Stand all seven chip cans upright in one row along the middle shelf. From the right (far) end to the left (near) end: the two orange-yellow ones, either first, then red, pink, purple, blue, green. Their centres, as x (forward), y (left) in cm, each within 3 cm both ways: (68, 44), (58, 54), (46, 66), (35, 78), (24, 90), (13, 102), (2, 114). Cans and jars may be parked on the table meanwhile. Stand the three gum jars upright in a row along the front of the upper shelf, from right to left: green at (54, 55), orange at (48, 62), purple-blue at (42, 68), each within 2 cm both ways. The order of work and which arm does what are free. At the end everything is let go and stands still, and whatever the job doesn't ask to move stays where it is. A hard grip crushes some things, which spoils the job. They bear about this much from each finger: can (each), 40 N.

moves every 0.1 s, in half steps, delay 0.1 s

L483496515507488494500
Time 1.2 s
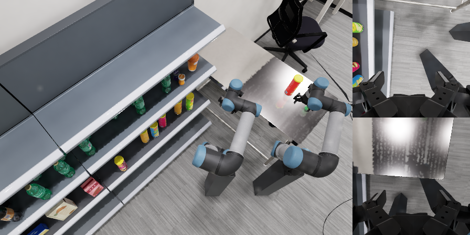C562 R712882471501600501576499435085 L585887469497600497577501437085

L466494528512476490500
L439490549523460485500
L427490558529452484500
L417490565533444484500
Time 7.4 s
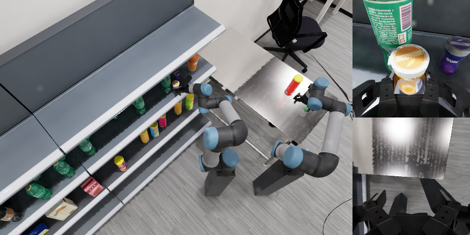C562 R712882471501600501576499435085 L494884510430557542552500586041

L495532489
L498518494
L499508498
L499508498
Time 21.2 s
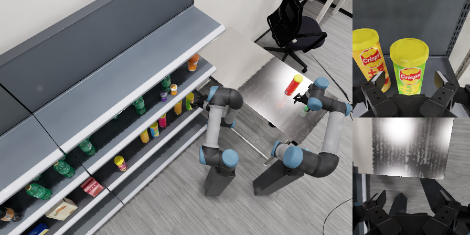C562 R712882471501600501576499435085 L529977547439550562571500570082

L459514539
L468512528
L485504513498502501460
L493500506498502501460
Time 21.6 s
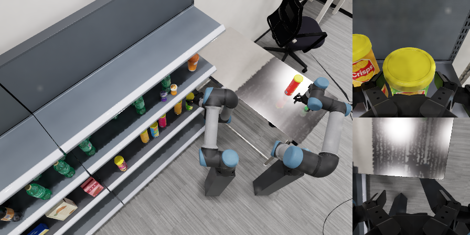C562 R712882471501600501576499435085 L525979552439550562571500570081

L500496500498500501460
L498494501500500500460
L498486501500500500460
L500478500502500499460
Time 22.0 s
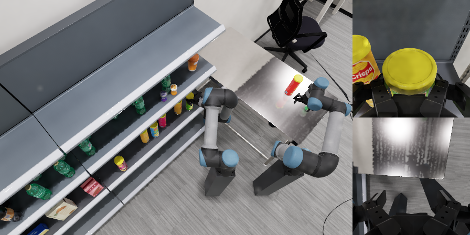C562 R712882471501600501576499435085 L524979551439550562572501570064

L500464500502500499460
L500456500
L501466502
L501482502
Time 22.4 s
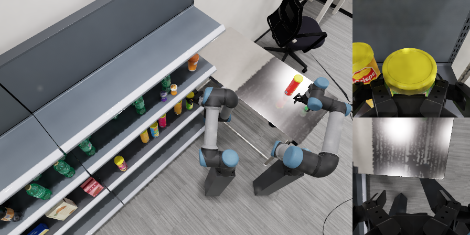C562 R712882471501600501576499435085 L525973551439550562572500570064

L498494501
L498494501
L500494500
hold
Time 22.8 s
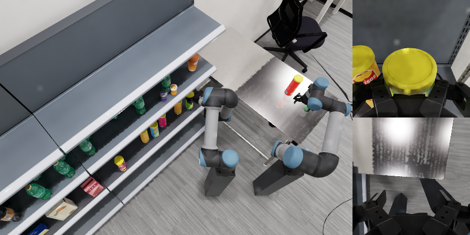C562 R712882471501600501576499435085 L524973551439550562572500570064

hold
hold
hold
L507498467
L512494432
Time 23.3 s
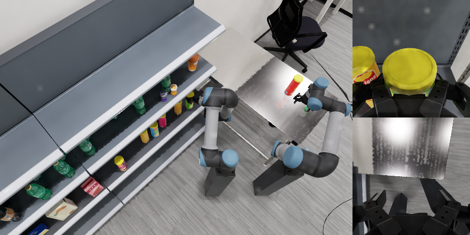C562 R712882471501600501576499435085 L525972550439550562572500570064

L521492384
L525488362
L516488346
L502488346
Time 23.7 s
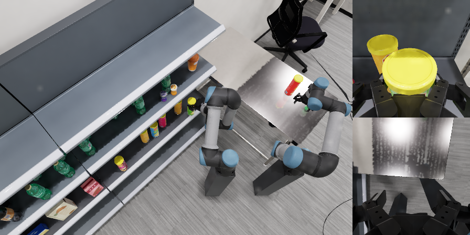C562 R712882471501600501576499435085 L528970527439550562572500570064

L468490351
L444496356
L415500368
L401504378
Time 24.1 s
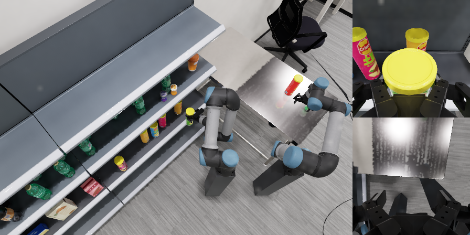C562 R712882471501600501576499435085 L520968501440549562572499570064

L389504386
L386506385
L388504384
L388506384
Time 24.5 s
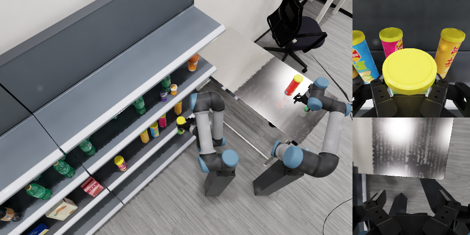C562 R712882471501600501576499435085 L499968480439549562572500570064

L389504386
L387502389
L387500389
L388500391
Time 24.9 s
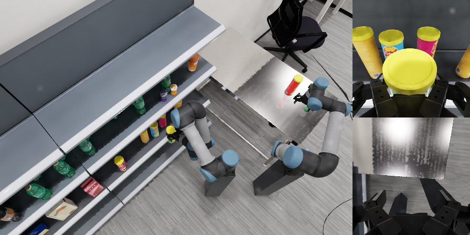C562 R712882471501600501576499435085 L479968460440550562572500570064

L387500389
L387498389
L385498389
L386498391
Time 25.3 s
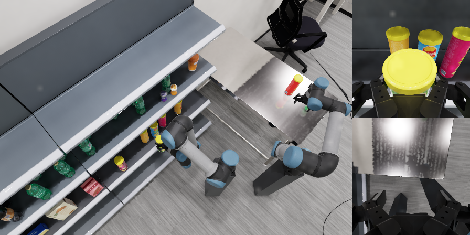C562 R712882471501600501576499435085 L456968437440550562572500570064

L385498389
L387498389
L385496389
L385496389
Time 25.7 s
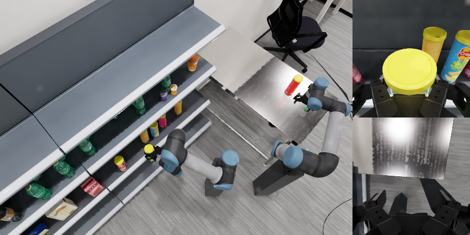C562 R712882471501600501576499435085 L435968417440550562572500570064

L385496389
L387498389
L387500389
L389504388
